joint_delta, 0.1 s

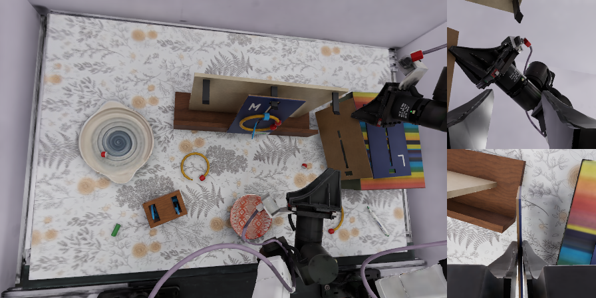R joints 0 120 112 -53 -20 0, 486 -246 161, 46 35 -82, 17 -94 -30, 4. L joints -67 122 62 73 -63 -98, 324 -114 217, 99 -6 12, -9 36 93, 45. Camera 315 218 702, 12 -19 -97, -1 -98 19

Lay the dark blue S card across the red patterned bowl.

R463459494489428541496 L500500500500500500501
